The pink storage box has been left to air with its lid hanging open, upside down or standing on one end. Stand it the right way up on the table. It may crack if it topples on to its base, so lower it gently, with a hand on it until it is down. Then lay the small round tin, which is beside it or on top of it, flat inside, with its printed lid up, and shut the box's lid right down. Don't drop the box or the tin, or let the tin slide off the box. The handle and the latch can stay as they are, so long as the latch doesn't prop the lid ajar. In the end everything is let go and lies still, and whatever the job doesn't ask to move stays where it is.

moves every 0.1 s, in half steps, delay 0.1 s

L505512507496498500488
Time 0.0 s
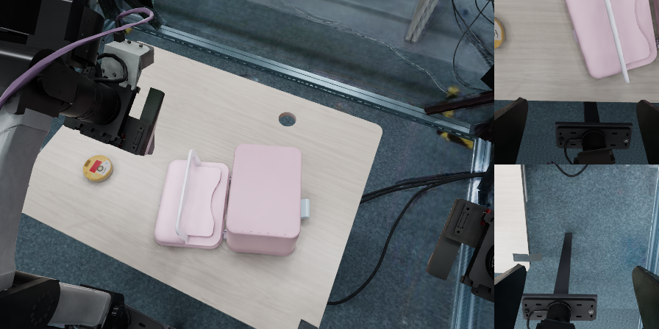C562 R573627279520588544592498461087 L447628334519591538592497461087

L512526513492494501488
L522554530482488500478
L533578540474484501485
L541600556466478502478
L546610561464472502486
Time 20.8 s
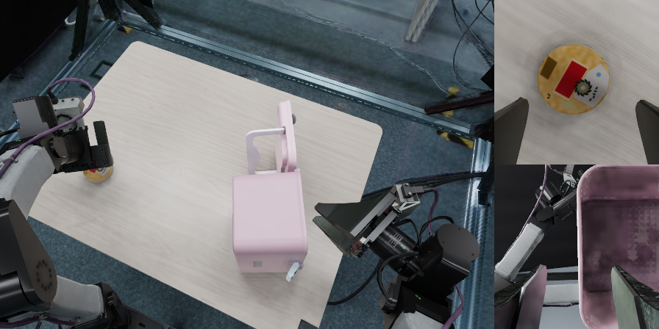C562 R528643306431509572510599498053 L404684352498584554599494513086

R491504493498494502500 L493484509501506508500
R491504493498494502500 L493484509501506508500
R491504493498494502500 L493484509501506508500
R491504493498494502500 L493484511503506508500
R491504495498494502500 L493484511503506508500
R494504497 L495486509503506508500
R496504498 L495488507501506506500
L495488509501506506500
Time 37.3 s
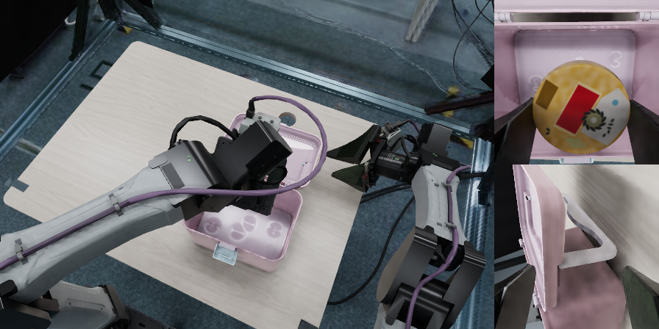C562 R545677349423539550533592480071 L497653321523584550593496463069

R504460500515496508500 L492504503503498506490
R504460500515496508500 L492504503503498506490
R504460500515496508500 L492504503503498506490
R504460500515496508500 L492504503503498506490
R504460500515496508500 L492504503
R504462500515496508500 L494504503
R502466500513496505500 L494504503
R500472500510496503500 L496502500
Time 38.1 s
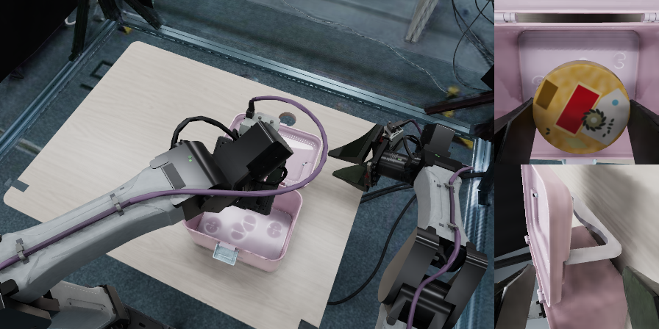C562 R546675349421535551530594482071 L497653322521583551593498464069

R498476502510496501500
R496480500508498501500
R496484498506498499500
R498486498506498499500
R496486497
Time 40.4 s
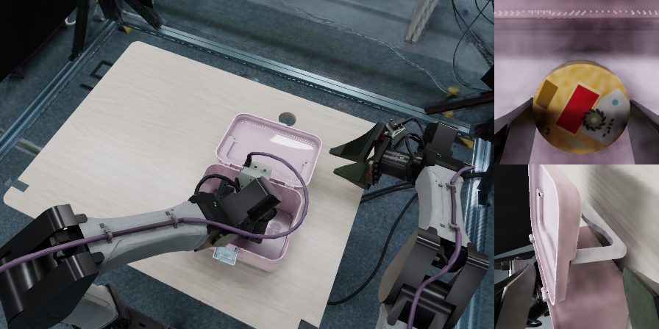C562 R546674349421533551530594485071 L495695321519585550593500464069

R496486497 L509518509503500494490
R496486497 L505514507503500496490
R498488498 L501512506
R498488498 L498506504502500496514
R498488498 L497502504502500498514
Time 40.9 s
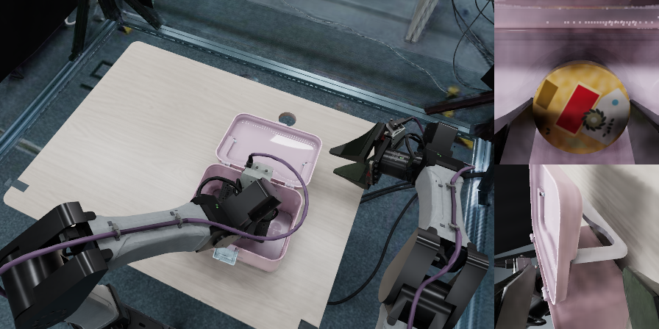C562 R546673349420533551529594485071 L496696322520584551593499464069

R498490498 L497494504502500498513
R498490498 L496486502
R498490498 L496462502
R498490498 L497440504
R498490498 L498402504
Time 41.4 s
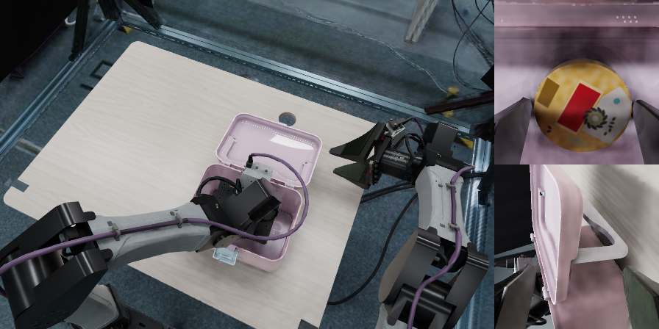C562 R546673349420533551529594485071 L496694321519584550593500464081

R498490498 L499376506
R498490498 L490360501
R498490498 L477362497
R498490498 L449374492497494504500
R498490498 L422386491495490507500
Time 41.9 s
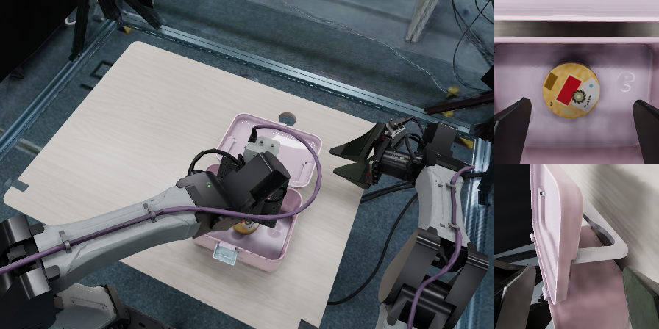C562 R546673349420533551529594485071 L499668324524581553593496464081

R498490498 L382406494493482509500
R498490498 L357418497495476507500
R498490498 L337438498495472507500
R498490500 L330452496495472505500
R500494500 L332474496494472503500
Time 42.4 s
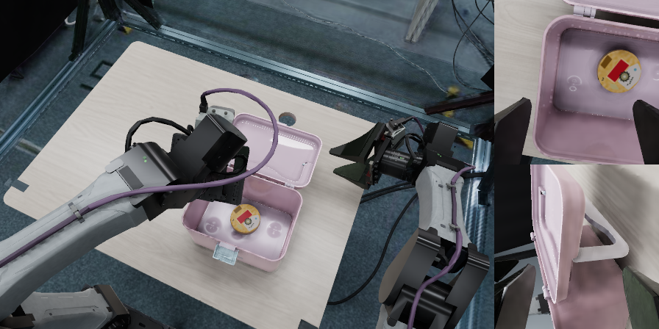C562 R546673349420532551530594486071 L474652327511581557599498484081

R500496500 L336494494492474503500
R498496500 L349520488490478503500
R500496500 L366532488490484501500
L404532487492492499500
R500496500 L434524490496500497500
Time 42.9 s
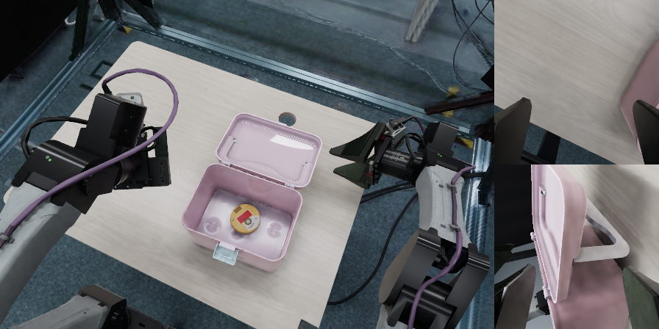C562 R546673349420532551530594486071 L440652328494583555599500511081

R498496500 L475512495501508494500
R500496500 L500506498503512494500
R500496500 L510502501505512493500
R500496500 L510500503505508493500
R498496500 L508500503505508493500
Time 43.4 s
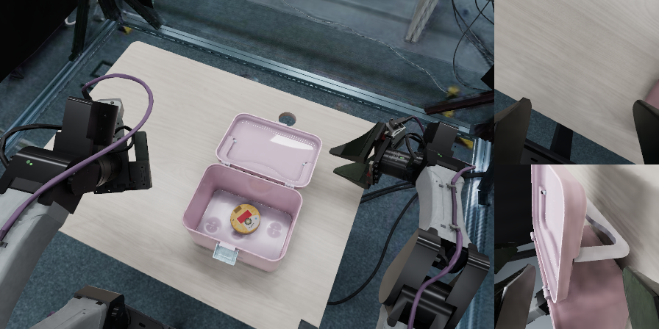C562 R546673349420532551530594487071 L436654327493585553599501510081

R498496500 L508500503507506493500
R500496500 L508500503507506493500
R500496500 L508500503507506493500
R500496500 L509498505507506493500
R500496500 L509498505507506493500
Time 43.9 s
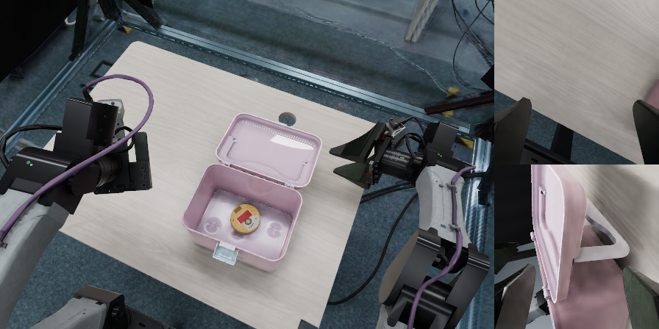C562 R546673349420532551530594487071 L436654327494584553600501509081

R500496500 L509498505505506493500
R500496500 L508498503505506493500
R500496500 L508498503505506493500
R500496500 L508498503505506493500
L508498503505506493500
L508498503505506493500
L506498503505504495500
L504498503505502495500
L502500504
hold
